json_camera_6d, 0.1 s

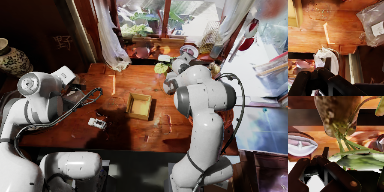R 198 -253 1260, -5 -35 94, -100 -3 -7, 80. L -345 -41 883, 2 -2 100, -100 -4 2, 89. Camera 1156, 0 -48 -88
{"right": {"position": [0.198, -0.253, 1.260], "rotation": [-0.053, 0.937, 0.346, -0.997, -0.031, -0.070], "gripper": 0.080}, "left": {"position": [-0.345, -0.041, 0.883], "rotation": [-0.040, 0.999, 0.018, -0.999, -0.040, 0.019], "gripper": 0.089}}

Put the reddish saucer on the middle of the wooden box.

{"right": {"position": [0.146, -0.259, 1.253], "rotation": [-0.400, 0.884, 0.241, -0.915, -0.371, -0.160], "gripper": 0.069}, "left": {"position": [-0.345, -0.041, 0.883], "rotation": [-0.040, 0.999, 0.018, -0.999, -0.040, 0.019], "gripper": 0.089}}
